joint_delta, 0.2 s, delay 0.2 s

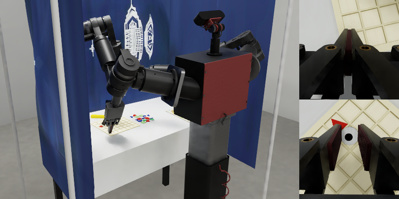R joints -24 104 84 -31 16 59 -7, 602 154 27, 34 35 -87, 70 -71 -1, 22. L joints -41 73 66 -114 128 -23 46, 489 194 23, 45 -10 -89, -22 -97 -1, 0. Camera -997 1147 850, 72 -60 -34, -64 -77 0

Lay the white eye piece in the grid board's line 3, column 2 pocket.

R508502503517497494500497 L500502502501497505503500
